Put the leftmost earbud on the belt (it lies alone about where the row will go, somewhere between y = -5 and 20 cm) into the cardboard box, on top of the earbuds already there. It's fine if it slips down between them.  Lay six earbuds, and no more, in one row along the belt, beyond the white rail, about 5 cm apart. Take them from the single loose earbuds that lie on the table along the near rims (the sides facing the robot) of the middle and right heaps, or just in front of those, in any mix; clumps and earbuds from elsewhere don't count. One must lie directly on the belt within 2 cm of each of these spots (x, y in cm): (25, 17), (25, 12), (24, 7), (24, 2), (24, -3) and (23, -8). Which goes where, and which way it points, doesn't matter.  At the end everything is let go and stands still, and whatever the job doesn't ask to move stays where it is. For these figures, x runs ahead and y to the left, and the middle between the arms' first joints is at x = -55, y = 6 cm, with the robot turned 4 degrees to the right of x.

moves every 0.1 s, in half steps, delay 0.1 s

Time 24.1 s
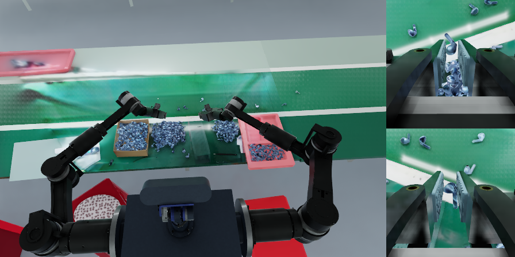C556 R506767459472572563591500541015 L449762452513581557597502474012

R446538595506500504500 L487578585510484495495
R458540566 L496570560504490496495
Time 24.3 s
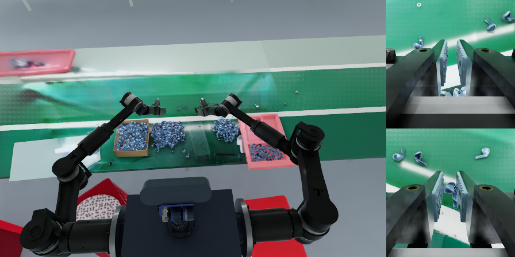C556 R501771470471570565591500542015 L447769463511578562598501482009

R500500500500500500500 L500500500500500500495
R500500500 L500500500500500500500
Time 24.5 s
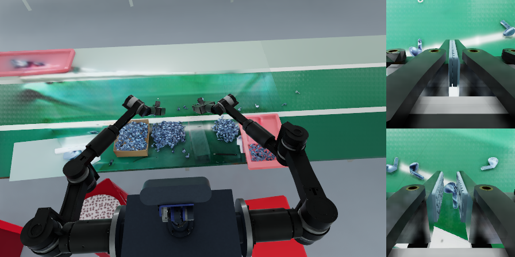C556 R497774474469570565591500542015 L447774467510578562599500484000

R499508520 L493518516
R492506504 L502510502
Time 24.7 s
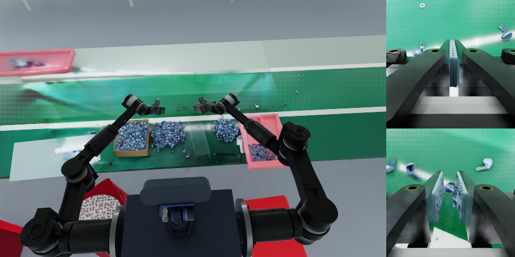C556 R500774476471570565591499542015 L445774468509577563599501485000

hold
hold
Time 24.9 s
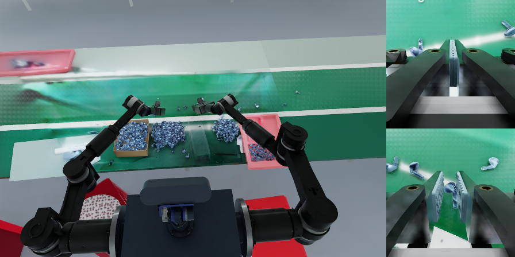C556 R498774476470570565591499542015 L446776468509578563599501485000

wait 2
R494512508 L477496491492494500522
R487524515500500502500 L455492481484490501522
